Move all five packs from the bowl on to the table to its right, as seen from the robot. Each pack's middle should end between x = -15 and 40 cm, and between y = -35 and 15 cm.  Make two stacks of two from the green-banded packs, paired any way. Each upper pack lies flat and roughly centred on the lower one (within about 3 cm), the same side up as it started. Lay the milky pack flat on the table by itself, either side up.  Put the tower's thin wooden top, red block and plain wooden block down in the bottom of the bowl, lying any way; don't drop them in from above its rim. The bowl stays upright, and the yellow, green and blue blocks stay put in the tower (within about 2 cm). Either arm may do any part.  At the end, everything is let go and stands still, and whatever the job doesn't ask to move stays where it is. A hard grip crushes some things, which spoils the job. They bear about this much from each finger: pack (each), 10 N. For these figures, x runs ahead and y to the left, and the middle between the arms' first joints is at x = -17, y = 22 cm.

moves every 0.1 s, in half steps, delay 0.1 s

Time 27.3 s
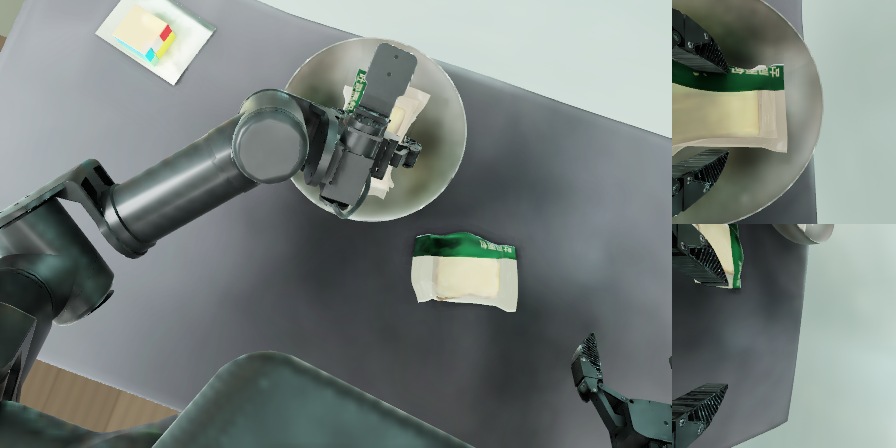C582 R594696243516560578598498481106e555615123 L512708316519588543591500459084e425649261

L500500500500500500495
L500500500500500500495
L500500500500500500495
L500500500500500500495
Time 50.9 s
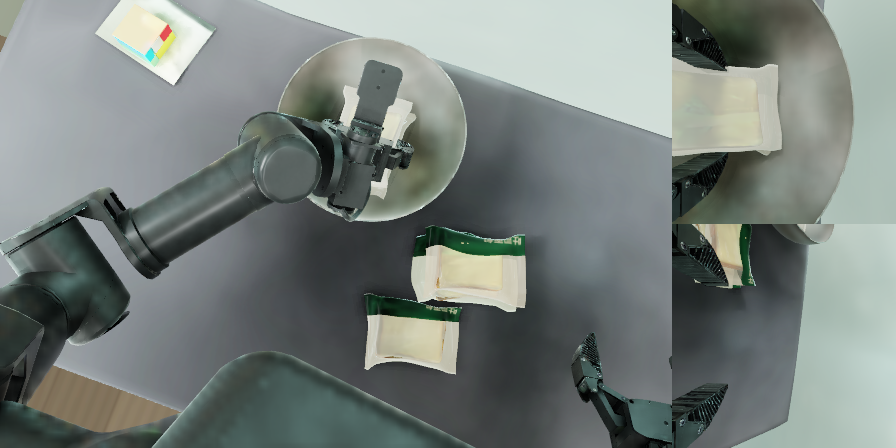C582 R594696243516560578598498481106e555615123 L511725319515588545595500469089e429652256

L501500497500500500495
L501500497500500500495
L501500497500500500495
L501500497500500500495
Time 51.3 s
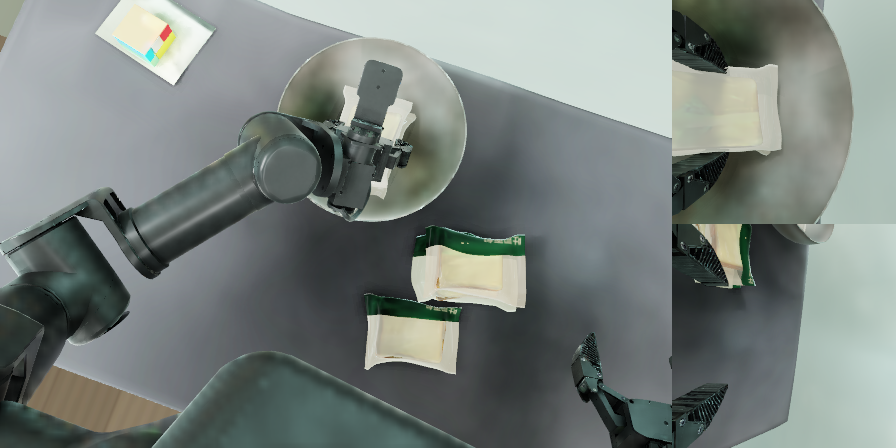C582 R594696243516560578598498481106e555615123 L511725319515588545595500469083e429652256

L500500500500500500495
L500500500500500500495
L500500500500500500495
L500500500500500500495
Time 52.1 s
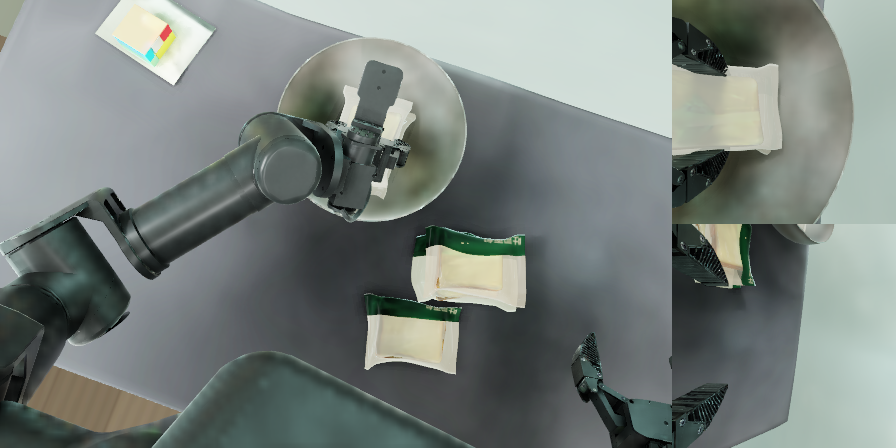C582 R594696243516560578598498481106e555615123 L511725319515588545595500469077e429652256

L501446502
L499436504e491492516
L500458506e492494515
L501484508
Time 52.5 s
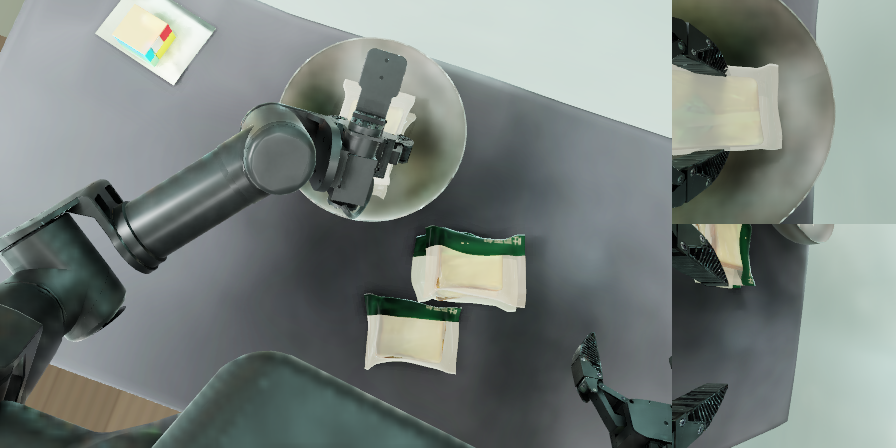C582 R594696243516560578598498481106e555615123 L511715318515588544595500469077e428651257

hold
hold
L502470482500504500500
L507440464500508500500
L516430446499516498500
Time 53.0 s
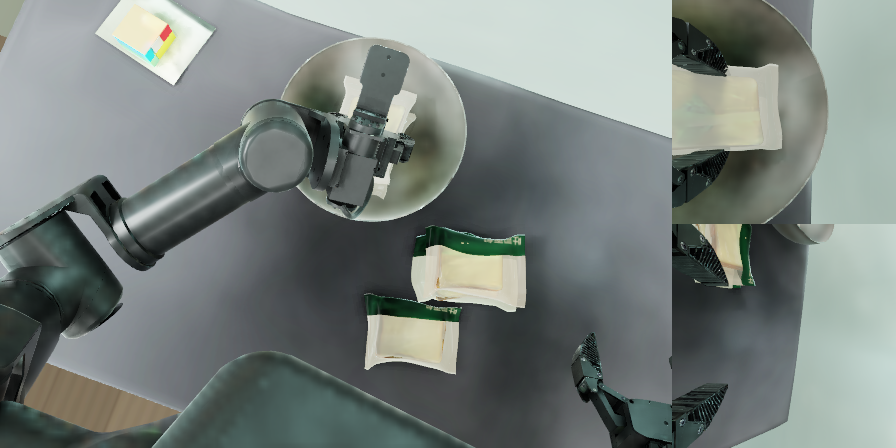C582 R594696243516560578598498481106e555615123 L511710316515588544595500467077e427651257

L518434435500520500500
L517458433502520499500
L519480432501522497500
L514494430498526501500
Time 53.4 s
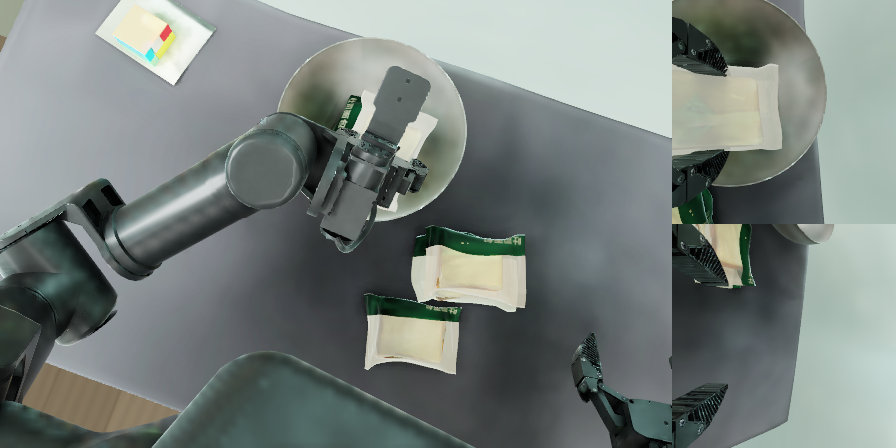C582 R594696243516560578598498481106e555615123 L514699304521588542589500455077e425651256

L516498429498526501500
L517500431500528500500
L515500427500530500500
L514500430500530500500
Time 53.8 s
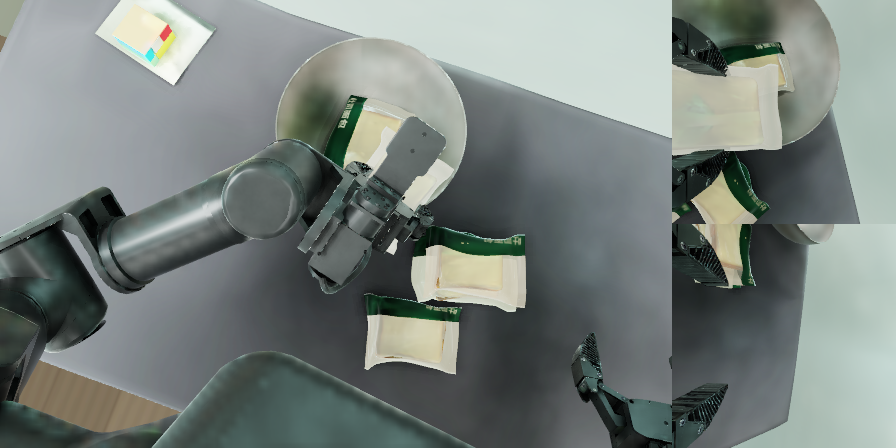C582 R594696243516560578598498481106e555615123 L518699289529589537578500438077e423651254

L516500429500532500500
L516500429500532500500
L517498431500532500500
L517500433500532500500
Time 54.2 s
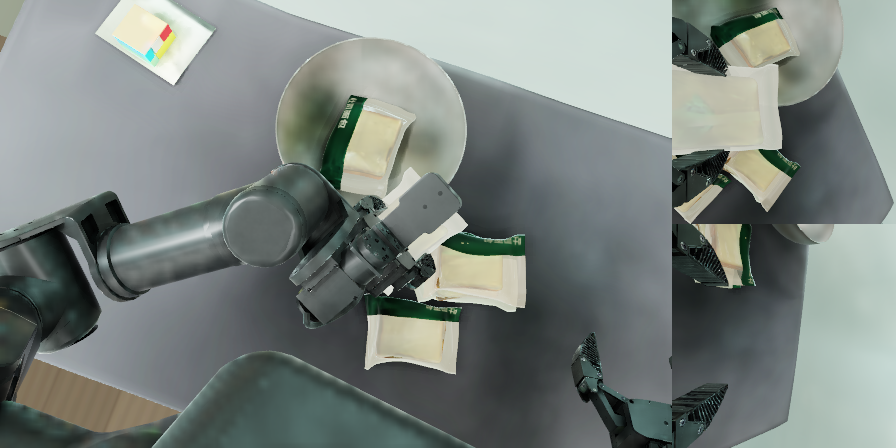C582 R594696243516560578598498481106e555615123 L521699274536589529562500422077e422651254

L517502433501532497500
L517512433501532497500
L514520434500532500500
L512526437501530502500
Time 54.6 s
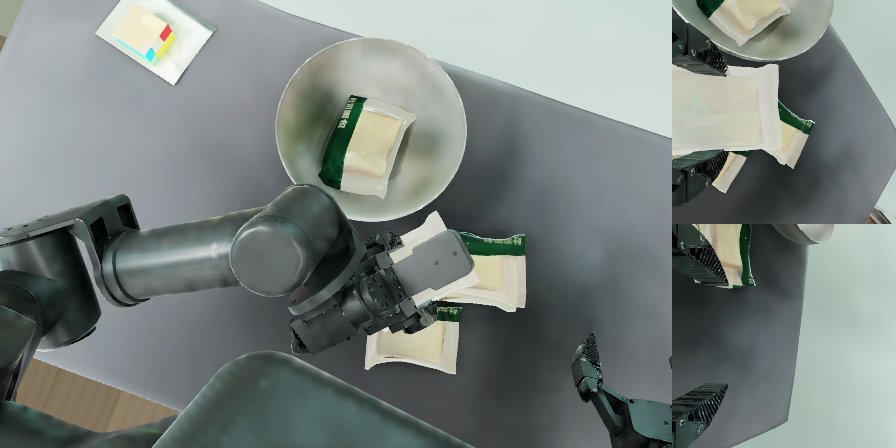C582 R594696243516560578598498481106e555615123 L524701260543588519543499409077e423651255

L515528438500528500500
L514532436500526500500
L513532439500526500500e513494521
L514532434500526500500e518494521
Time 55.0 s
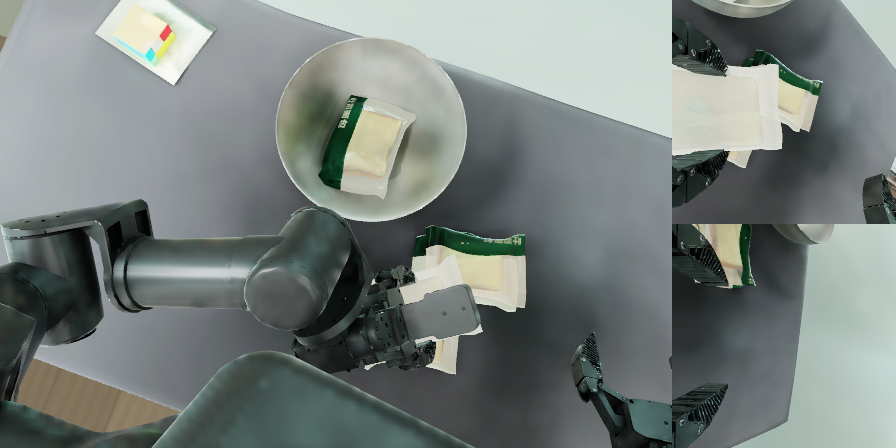C582 R594696243516560578598498481106e555615123 L527707247546588511524499403077e425651256

L512532441503524501500
L512532437501522502500
L514530436498522501500
L514532436498520501500
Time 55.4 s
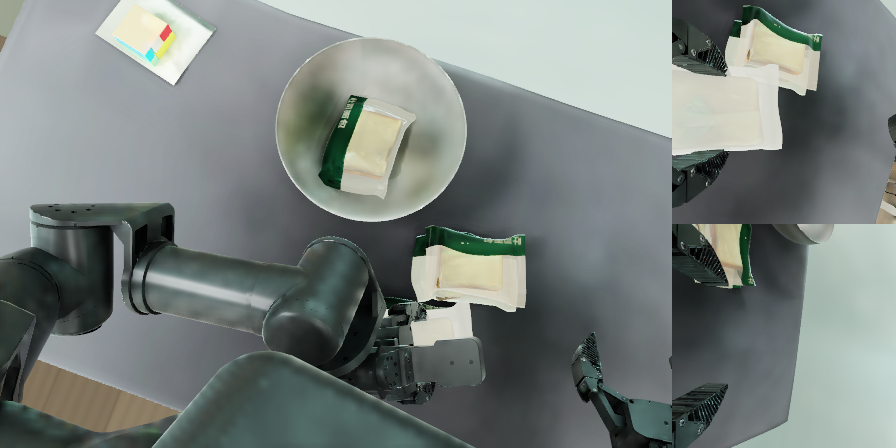C582 R594696243516560578598498481106e555615123 L529714234546589503507500400077e429651258

L516532440500518500500
L514532436500514500500
L513532439500512500500
L512534435500508500500
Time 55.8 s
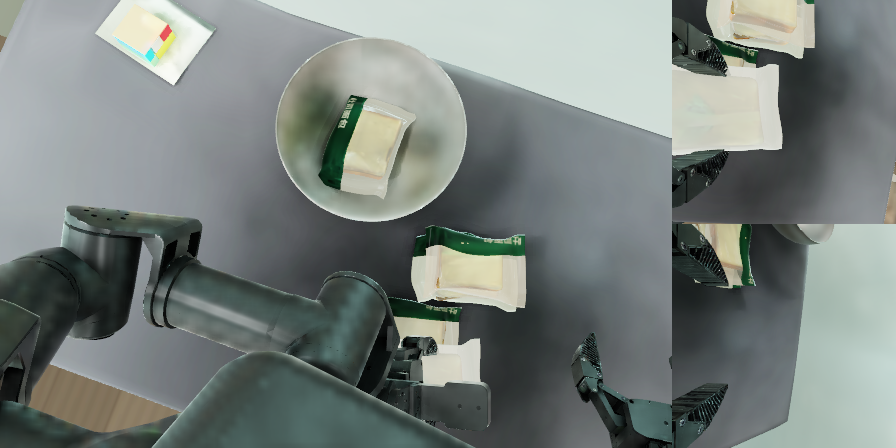C582 R594696243516560578598498481106e555615123 L533720222546589498495500400077e434652256

L510534437
L505520458
L503526472
L507534478
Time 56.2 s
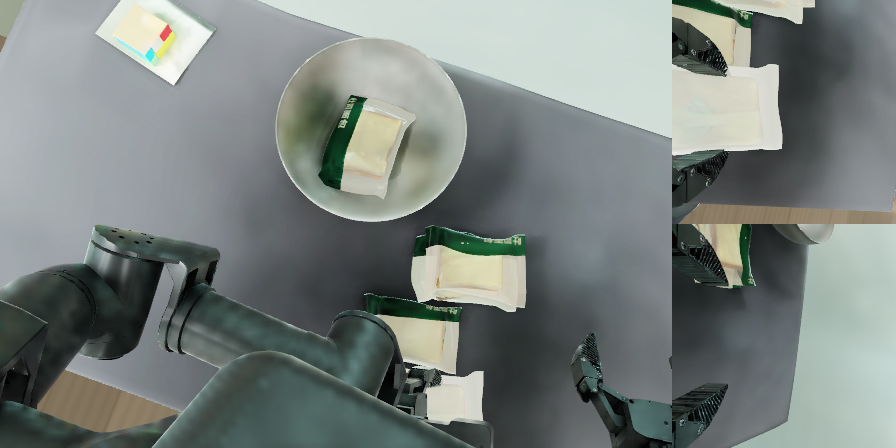C582 R594696243516560578598498481106e555615123 L534726212546589497493500400077e438654252

L503534472
L502520482
L502518493
L503520497
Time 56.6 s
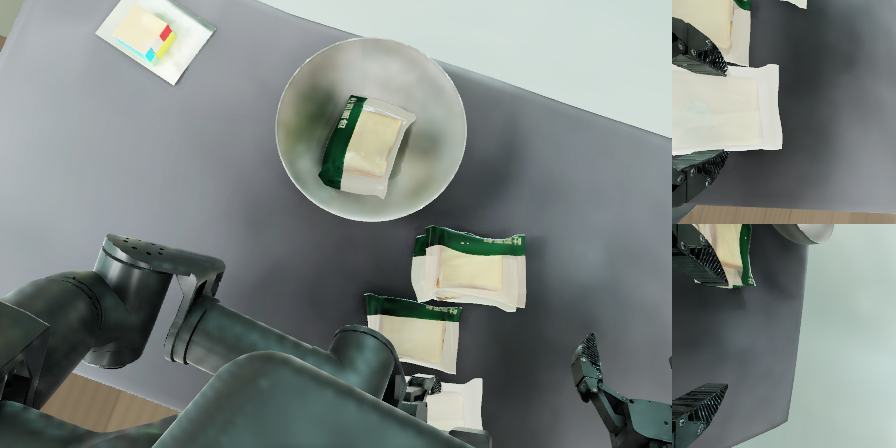C582 R594696243516560578598498481106e555615123 L535731209546589497493500400077e440654250

L501520497
L501516497
L501514497
L502514499
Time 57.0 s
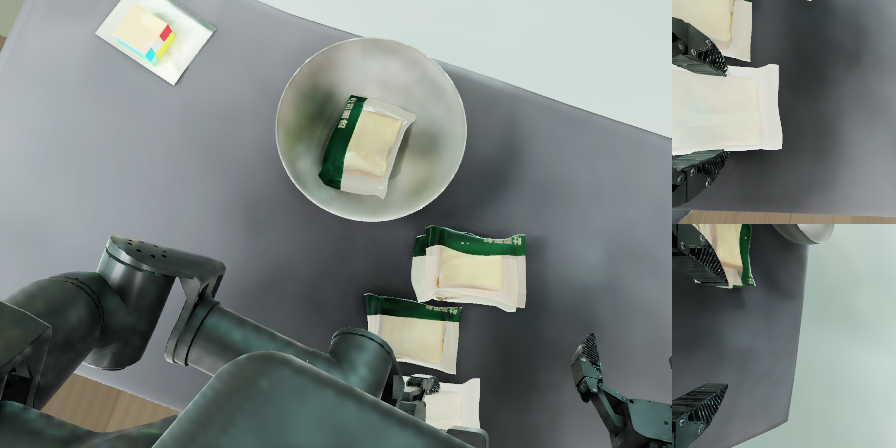C582 R594696243516560578598498481106e555615123 L535735208546589497493500400077e440654249

L502514499
L502512499e496504487
L502506499500502500523e496504489
L501500496498500501523
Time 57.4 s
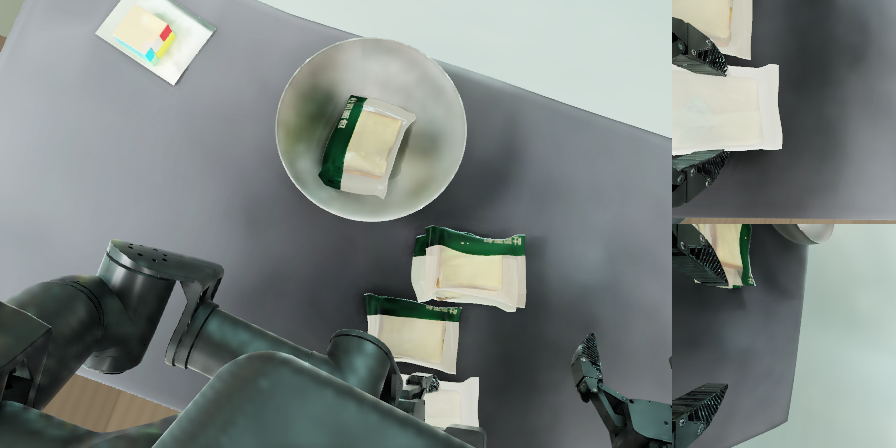C582 R594696243516560578598498481106e555615123 L535738208546589497492500400079e440655248

L502498499500500500518
L502498499499500498508
hold
hold
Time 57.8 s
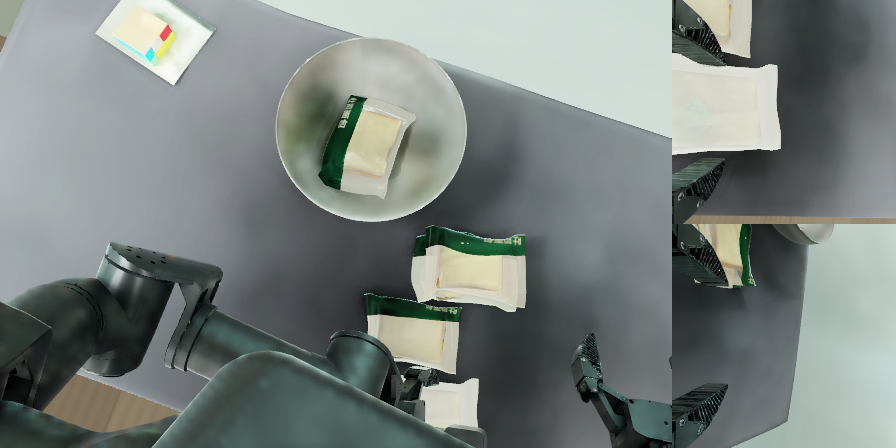C582 R594696243516560578598498481106e555615123 L535738208547588496492500400100e439655248

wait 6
L498466513500496500500
L494432527500494500500
L495438548500490500500
L493458559500486500500
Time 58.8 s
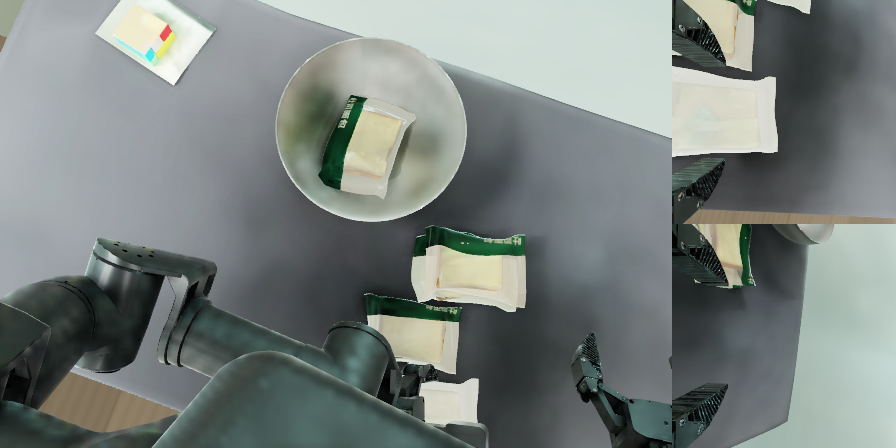C582 R594696243516560578598498481106e555615123 L534730212546589497495500400100e437655249

L486472564500482500500
L487472561500480500500
L485474562500478500500
L487472561499478498500
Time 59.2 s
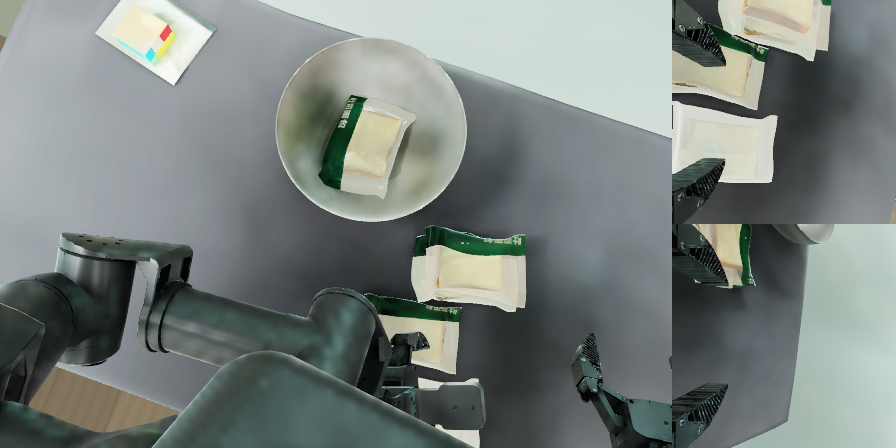C582 R594696243516560578598498481106e555615123 L531723224546589504508500400100e431654250

L485474562500478500500
L486474564500476500500e478502478
L488474563500474500500e478504474
L484474560500472500500
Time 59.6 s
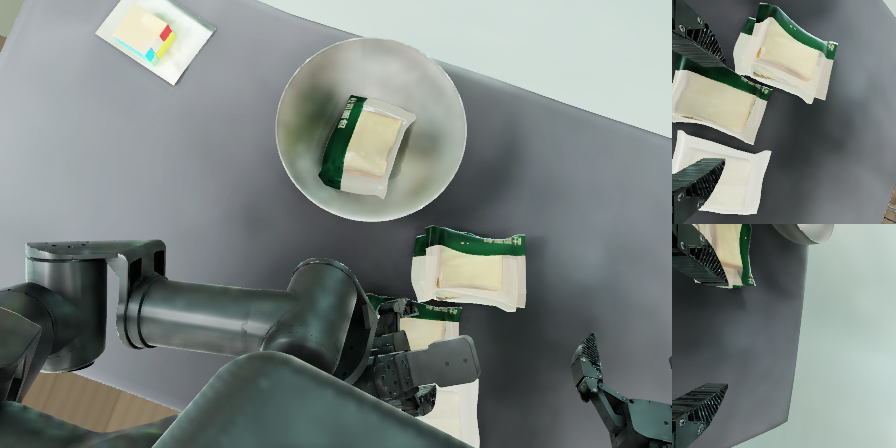C582 R594696243516560578598498481106e555615123 L529718237545588511524500403100e426654248

L484474560500472500500
L483474563498472501500
L485474562498472501500
L486474564500472500500
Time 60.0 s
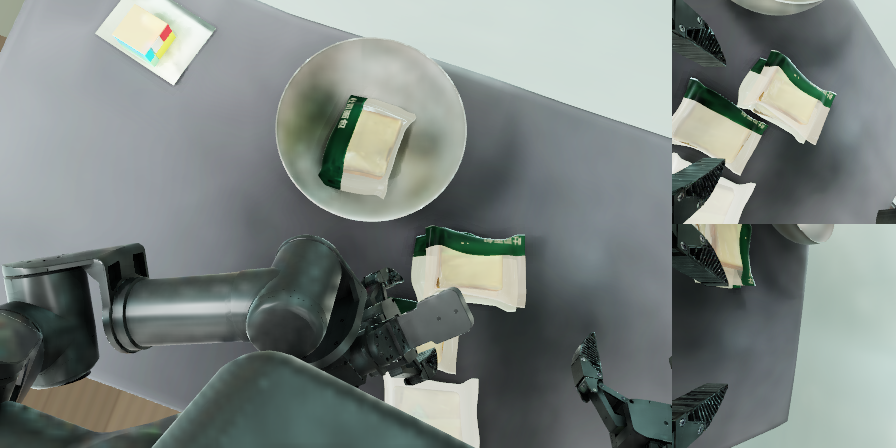C582 R594696243516560578598498481106e555615123 L525712250542589520543500410100e423654245

L486474560500472500500
L487474561500472500500
L487474561499472498500
L486474564499470498500
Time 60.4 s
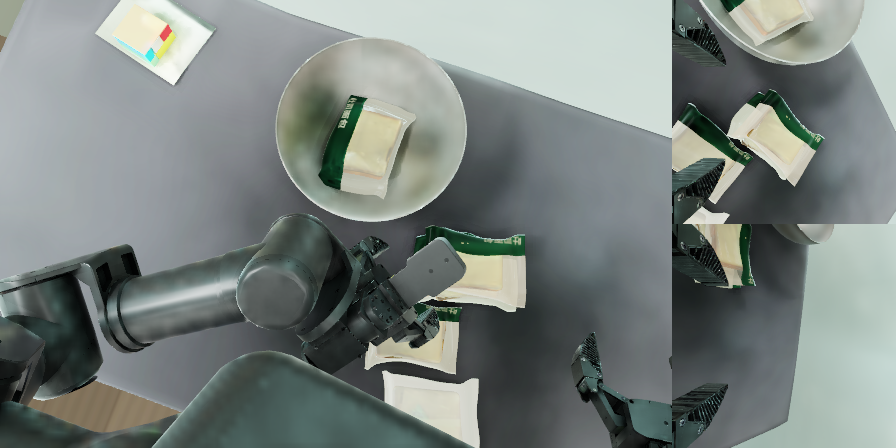C582 R594696243516560578598498481106e555615123 L522707262537589528560501420100e423655242

L486478564500470500500
L486482564500472500500
L484492565500472500500
L483498567500472500500
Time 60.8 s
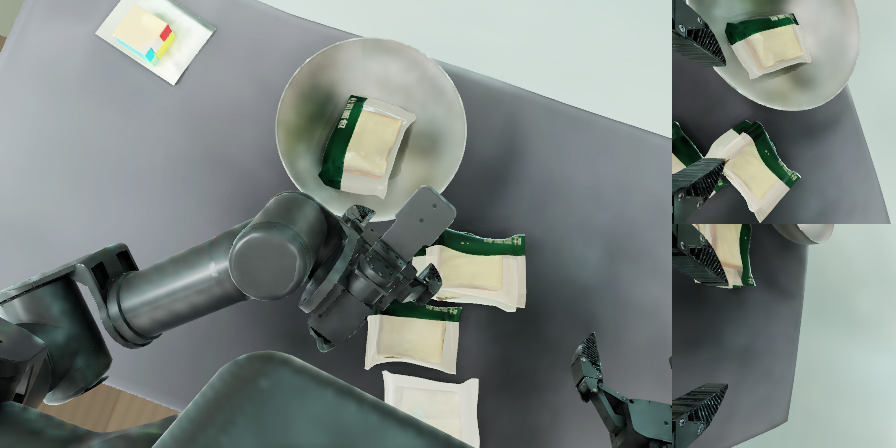C582 R594696243516560578598498481106e555615123 L519703276530588536575501434100e424655241

L484502565500474500500
L484500566500476500500
L483502569500478500500
L483504569500478500500
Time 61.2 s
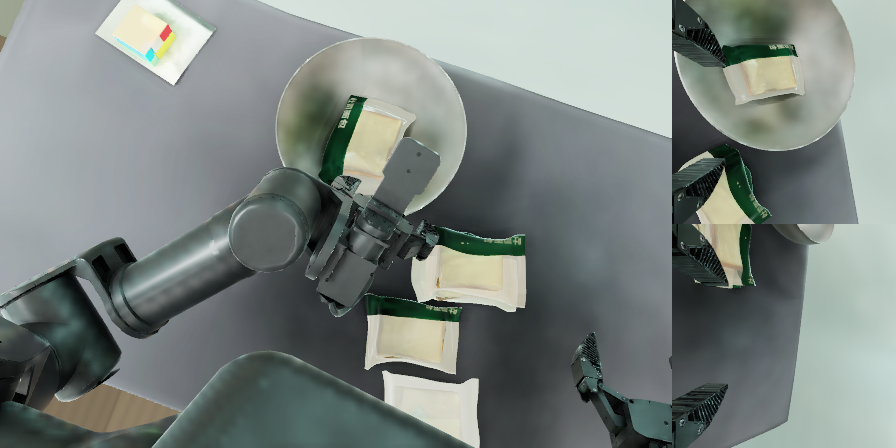C582 R594696243516560578598498481106e555615123 L516703289524588541586501449100e426655242

L484518565500482500500
L486528560500486500500
L484540554500490500500
L485546549500492500500
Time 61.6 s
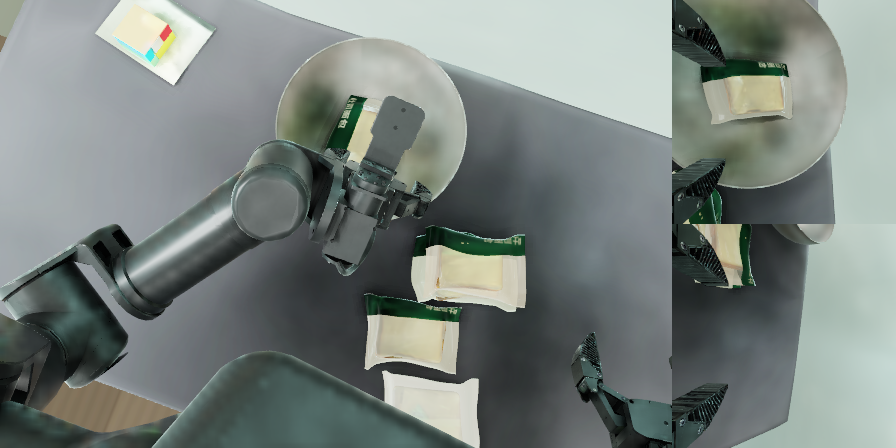C582 R594696243516560578598498481106e555615123 L513707301519588543591500459100e427655245

L488530527
L491526522e493492523
L494530527e493492528
L489530529
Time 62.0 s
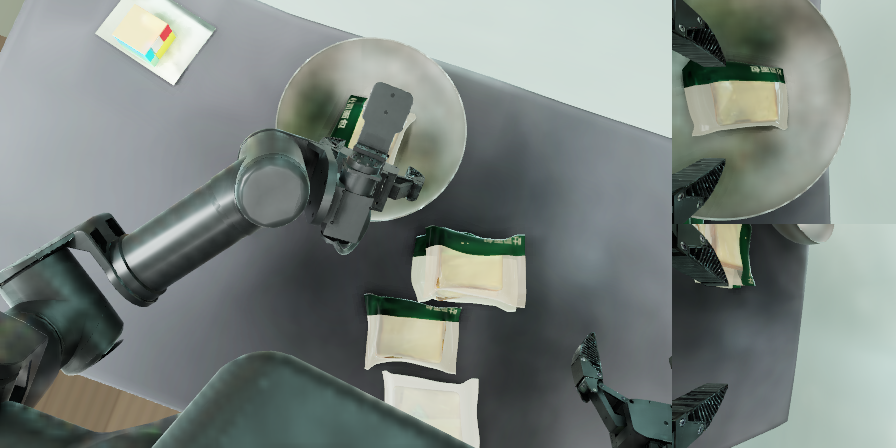C582 R594696243516560578598498481106e555615123 L512714308519588543592500461100e426654249

L495518516
L496516512
L496516514
L494516515
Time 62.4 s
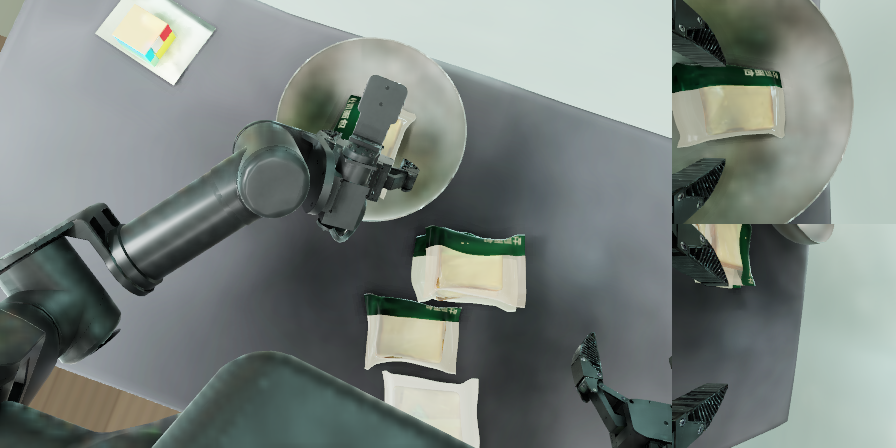C582 R594696243516560578598498481106e555615123 L511718311518588543592500461100e426653251

L496512512
L497512510e495494516
L497512510e496492518
L495512510
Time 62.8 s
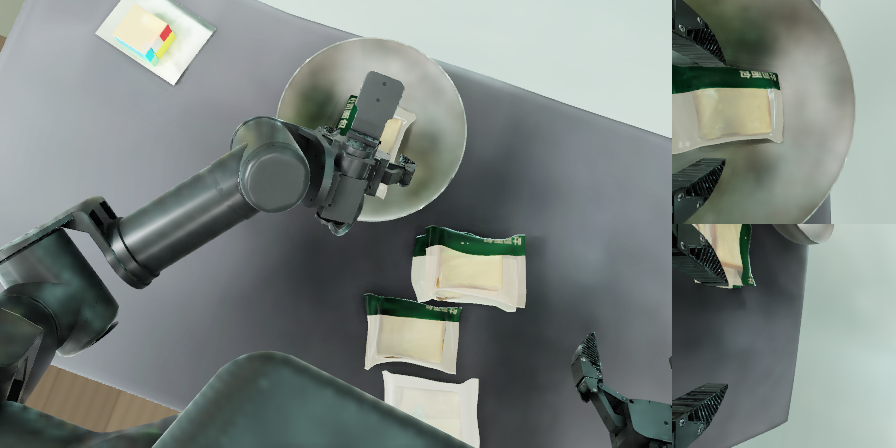C582 R594696243516560578598498481106e555615123 L510721314518588544592500462100e426652253

L498508507
L497504505
hold
hold
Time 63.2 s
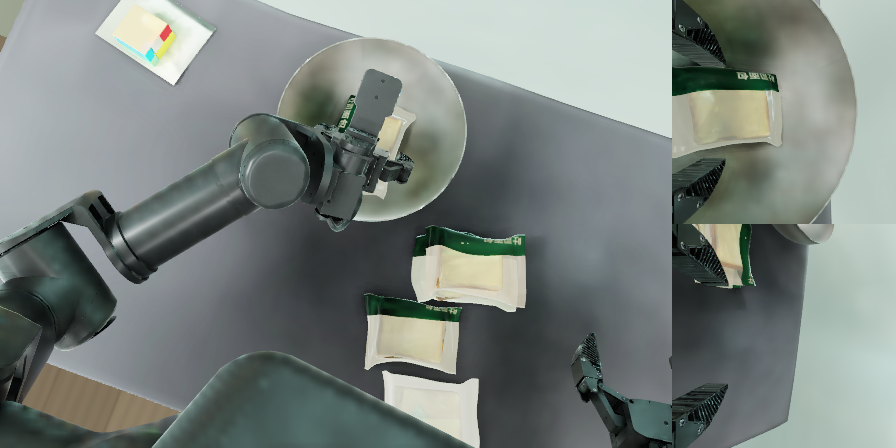C582 R594696243516560578598498481106e555615123 L510722315518588543592500461100e425652255

hold
L499516504498498501495
L499532509498498501495
L503538509500498500495
L506538513500498500495
L508536512500500500495
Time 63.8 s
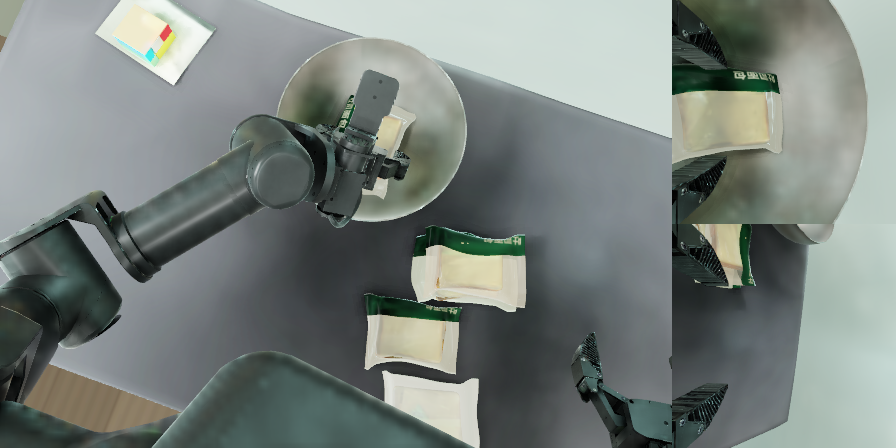C582 R594696243516560578598498481106e555615123 L510728317517588543593500463095e427652255

L507532515500500500495
L504518507498500501495
L503504501500500500495
L502500499500500500495
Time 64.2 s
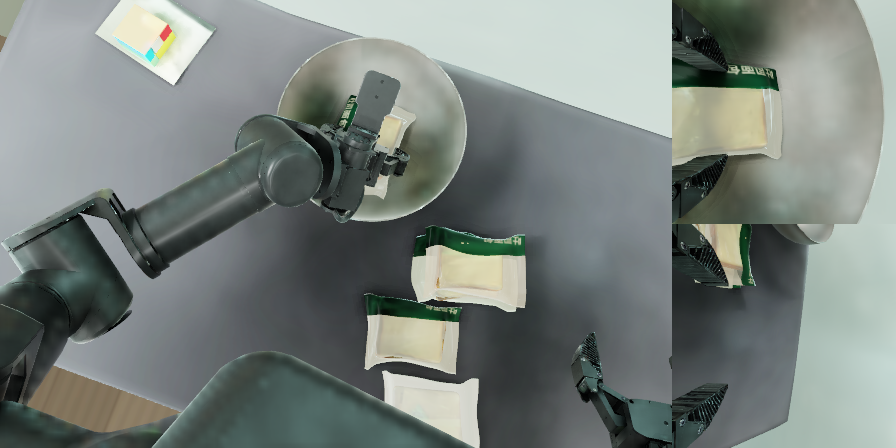C582 R594696243516560578598498481106e555615123 L510733319517588543593500463090e430652257

L501500497500500500495
L501500497500500500495
L501500497500500500495
L501500497500500500495
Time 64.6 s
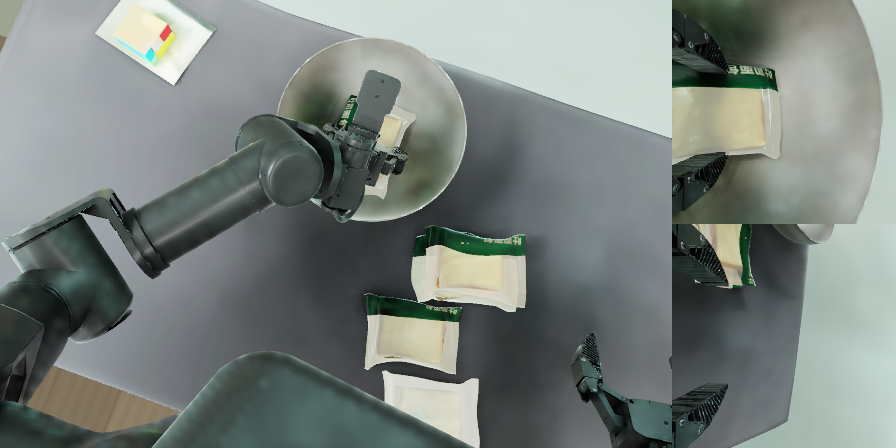C582 R594696243516560578598498481106e555615123 L511733319517588544593500463084e430652257

L501500497500500500495
L500500500500500500495
L500500500500500500495
L500502500500500500495
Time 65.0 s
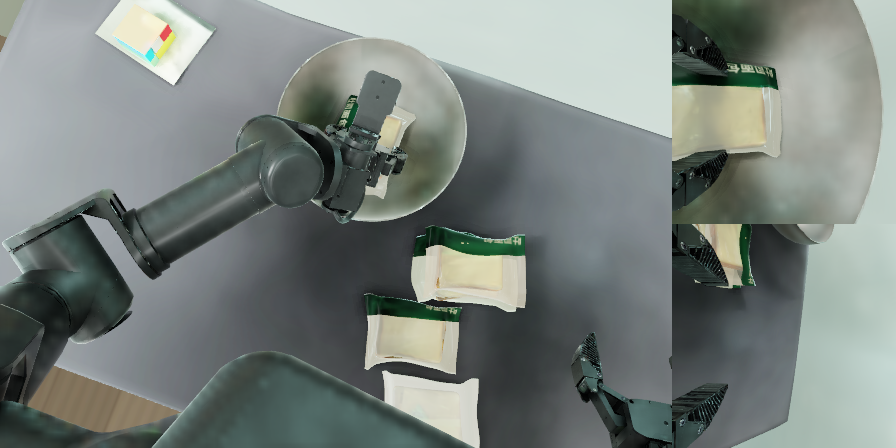C582 R594696243516560578598498481106e555615123 L511733319517588544593500463080e430652256

L500502500500500500495
L500484500500500500508
L500466500
L501444504
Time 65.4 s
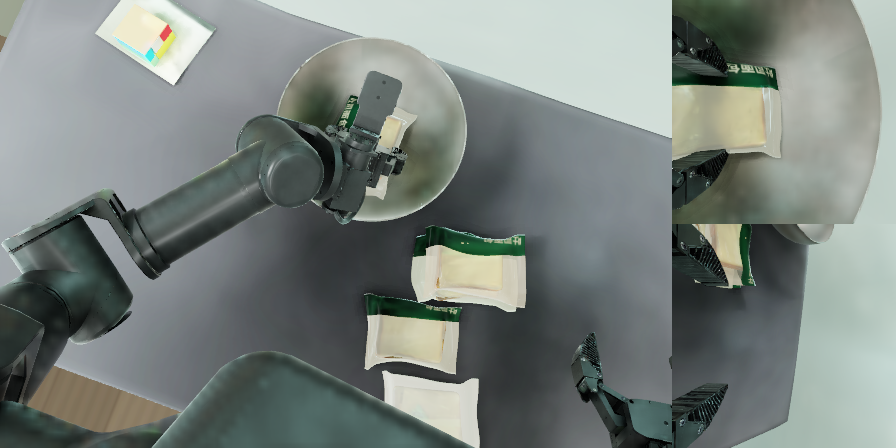C582 R594696243516560578598498481106e555615123 L511731319517589543593501463079e429652257

L500434506e486492513
L502458506e489494512
L500484506
hold
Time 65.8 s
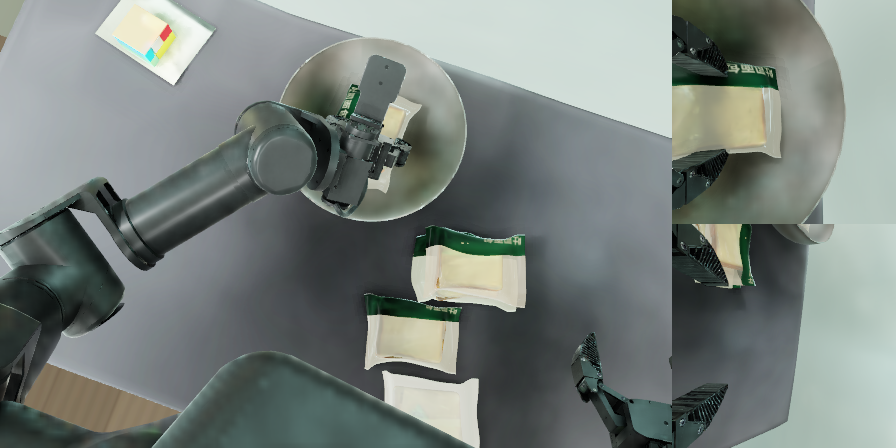C582 R594696243516560578598498481106e555615123 L511722319517588544593500463079e427651258

hold
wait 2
L501468491498504501500
L504436482500506500500
L512410473501510497500
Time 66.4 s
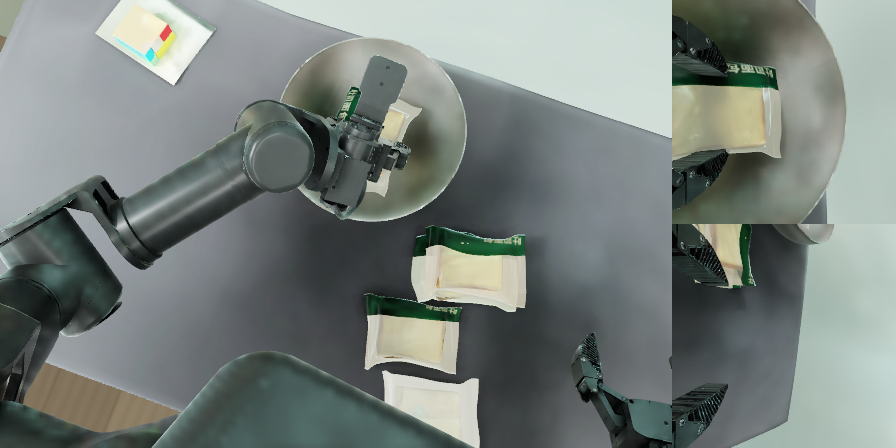C582 R594696243516560578598498481106e555615123 L511718317517589542592501461079e427650258

L512402456499516498500
L516422446501524497500
L518446441503528497500
L516474434500532500500
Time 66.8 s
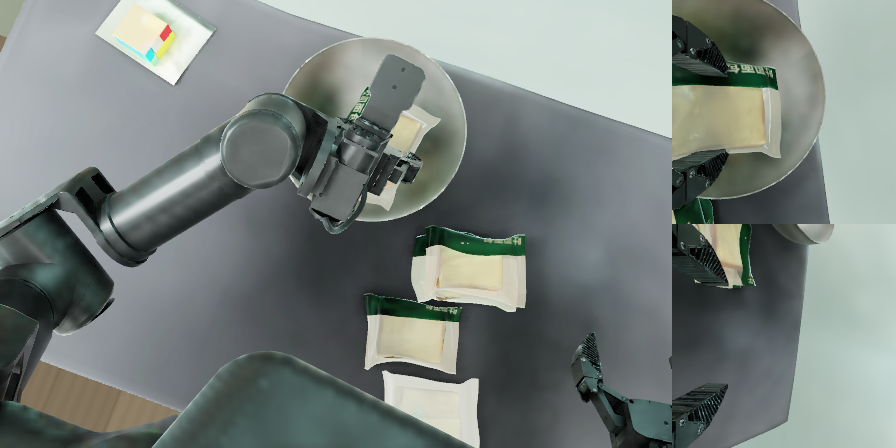C582 R594696243516560578598498481106e555615123 L513701308524589540586500449079e424650259

L517488433500536500500
L514494436502536499500
L515496438502536499500
L514498440500536500500
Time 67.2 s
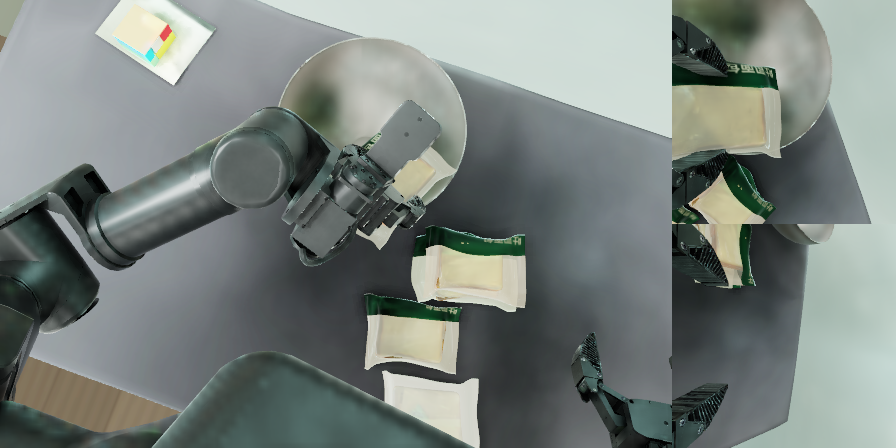C582 R594696243516560578598498481106e555615123 L516699293533589532570500429079e421649259

L514498442500536500500
L514496442502536499500
L514496440502536499500
L514498440500538500500e495480535
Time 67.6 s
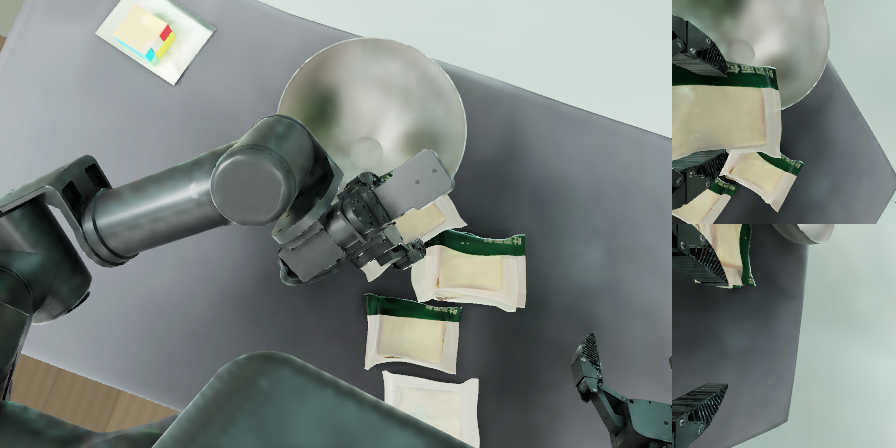C582 R594696243516560578598498481106e555615123 L519699280541589522549499413079e420647262

L514498440500538500500e498476543
L514502442502536499500
L515508438502536499500
L513520439502532499500
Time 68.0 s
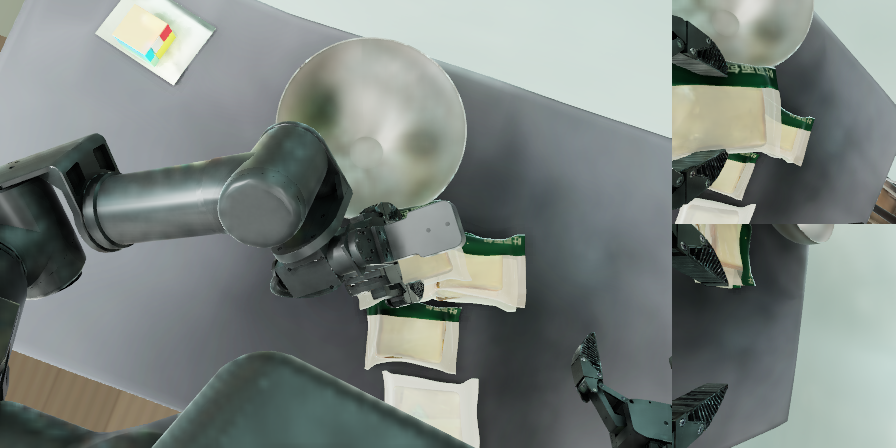C582 R594696243516560578598498481106e555615123 L522699267545588510524499403079e420644268

L514528442500528500500e510482530
L514534440500526500500e512484530
L509540453503522501500
L509542444500518500500
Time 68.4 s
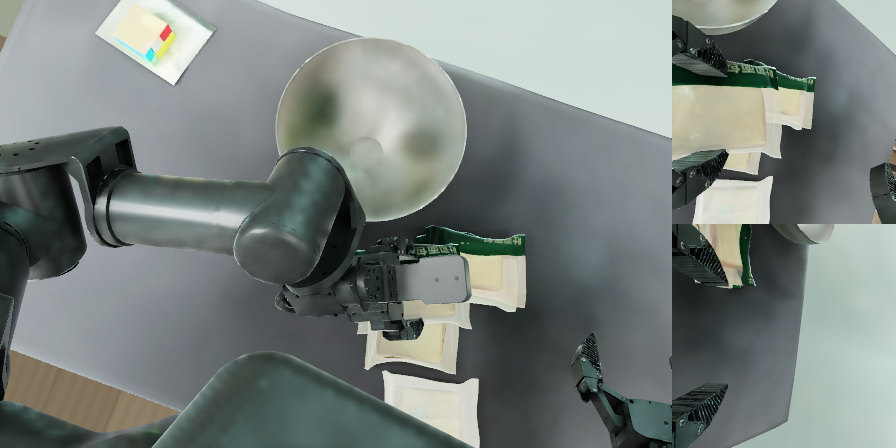C582 R594696243516560578598498481106e555615123 L525706255547588501504499400079e423642272

L513542445500516500500
L511544446500510500500
L510542448
L502528463
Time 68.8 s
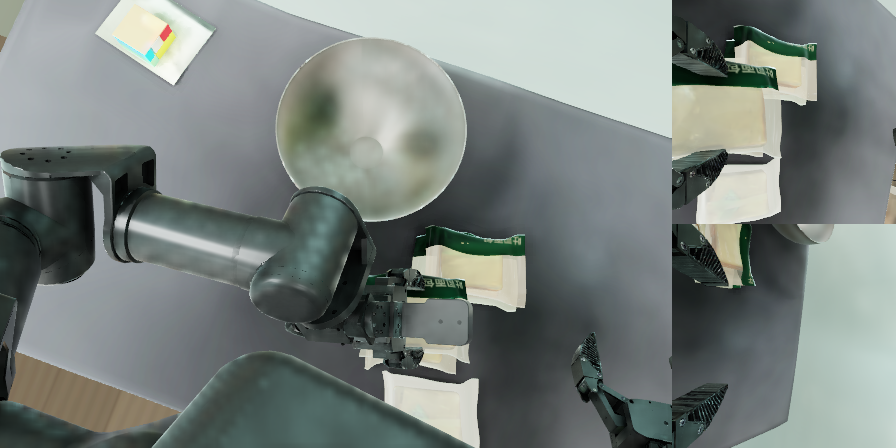C582 R594696243516560578598498481106e555615123 L527714245547588498495500400079e426644270

L503530478
L507536489
L502538480
L502524487
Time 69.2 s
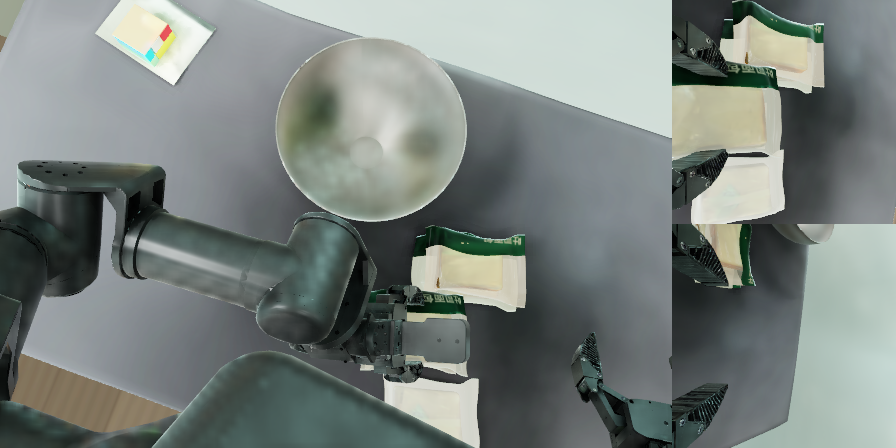C582 R594696243516560578598498481106e555615123 L528721241547588498495500400079e427646268

L502518493
L504518499
L501520497
L501516497
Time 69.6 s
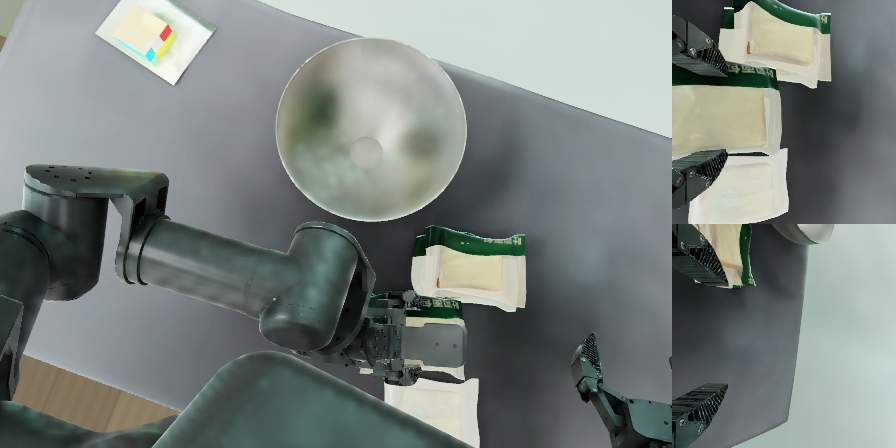C582 R594696243516560578598498481106e555615123 L528725239547588498495500400079e427646267

L501514497
L501514497
L502516499
L502512499
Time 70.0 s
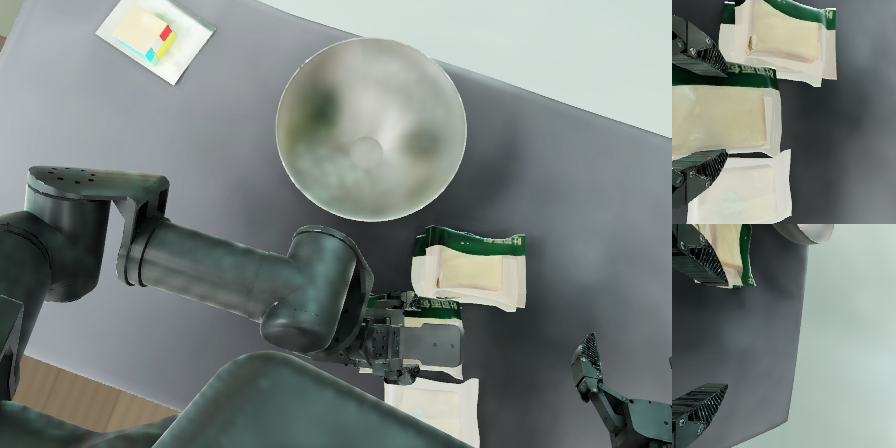C582 R594696243516560578598498481106e555615123 L528728239547588498495500400079e427646266

L502504499498502501522
L504500499500502500522
L503500503500500500517
L500500500500500500507
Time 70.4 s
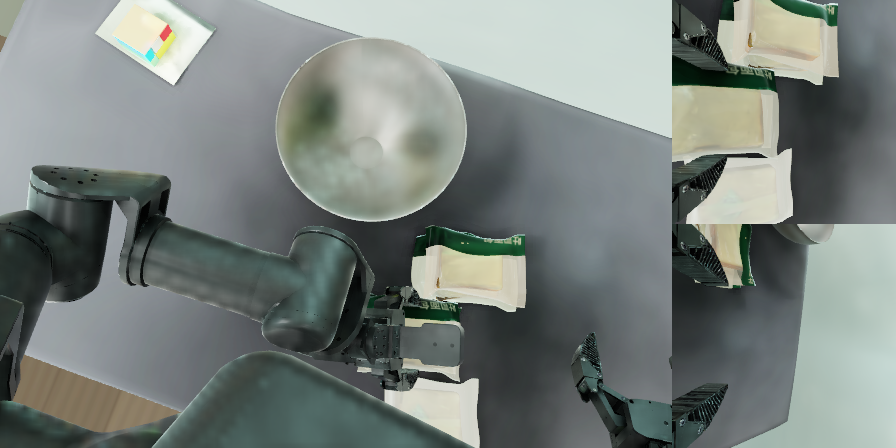C582 R594696243516560578598498481106e555615123 L528729239547588497494499400096e428646267

hold
hold
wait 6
L491464511
L480428523500496500500
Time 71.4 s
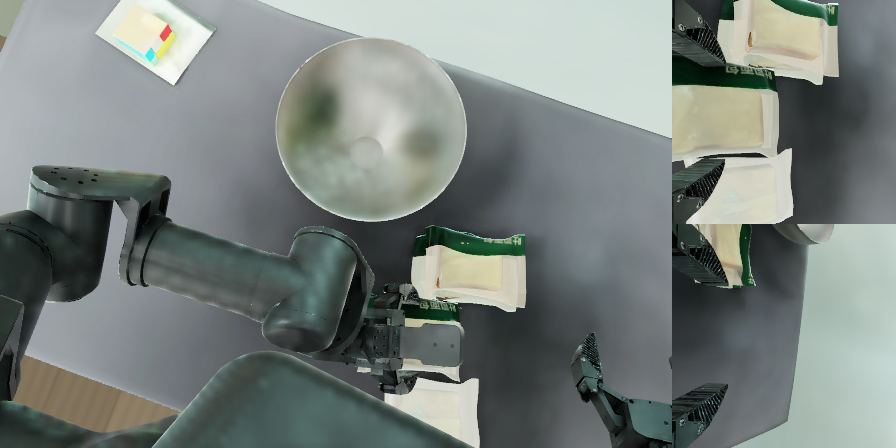C582 R594696243516560578598498481106e555615123 L527728239546589496494499400101e427646267

L476432542502492499500
L467454547500492500500
L476478529
L477478533502494499500
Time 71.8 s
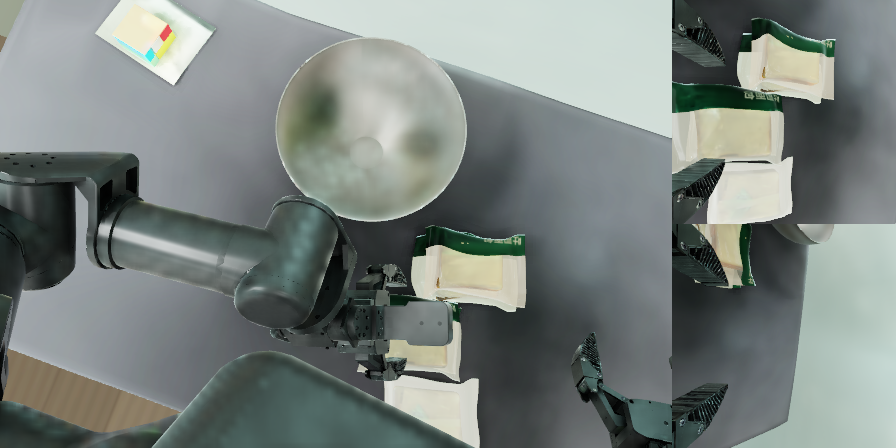C582 R594696243516560578598498481106e555615123 L521717246546589499499499400101e420643270

L467472539500492500500
L458468550500490500500
L460466550500490500500e451480500
L460466551502488499500e454480496
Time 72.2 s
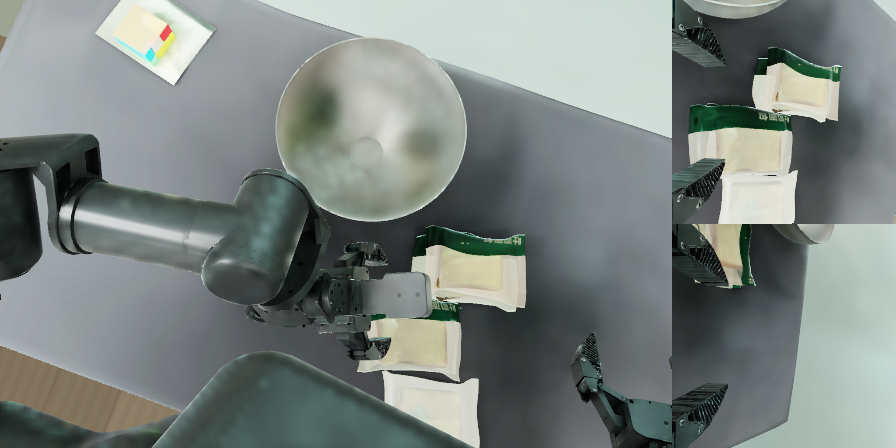C582 R594696243516560578598498481106e555615123 L514712254546589501504499400101e412639271

L460468545500488500500
L459470548501488502500
L458470552501486502500
L457478553500486500500
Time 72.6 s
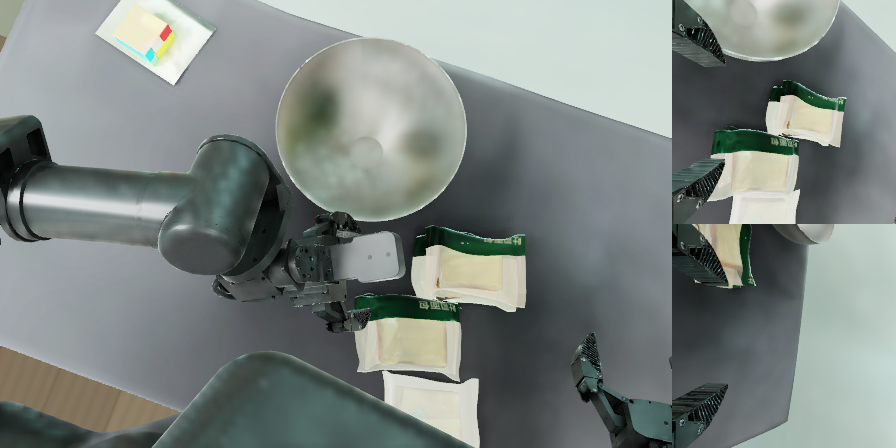C582 R594696243516560578598498481106e555615123 L505705264545589505513499401101e403633272

L455484553500484500500
L452492552501484502500
L455498553501484502500
L454500551498484501500
